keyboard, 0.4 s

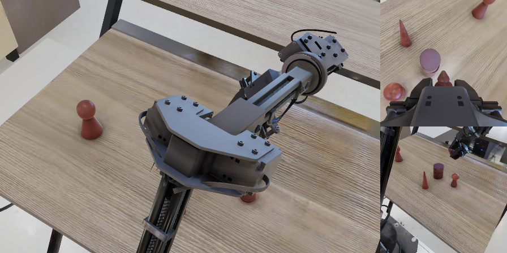R 72 481 404, -61 80 0, -25 -19 95, 27. Camera 585, 0 78 63, 100 0 0

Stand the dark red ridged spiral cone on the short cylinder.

> a14 r3 s6 k4 e5 j15 x7
